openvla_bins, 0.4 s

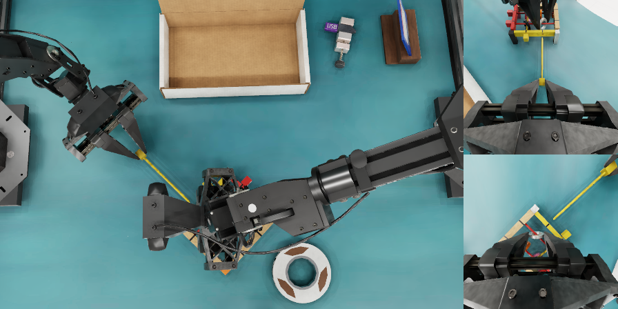R -38 113 715, -27 21 94, -4 -98 21, 31. L -168 -7 744, 56 64 52, -69 71 -14, 11. Camera 766, 0 -21 -98

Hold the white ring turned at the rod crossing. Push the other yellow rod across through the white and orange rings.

128 128 128 128 128 128 0 132 132 128 128 128 128 0
